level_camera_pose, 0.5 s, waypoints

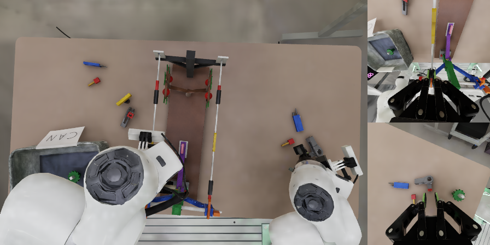R 374 794 -102, 41 91 12, 43 -7 -90, 31. L -104 627 -149, -4 96 -26, 100 2 -9, 10. Camera 852, -2 100 2, 100 2 0
R594698224541591512543493410031 L474657213496596474600502491010

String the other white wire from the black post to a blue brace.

L475656217496597474600502491000
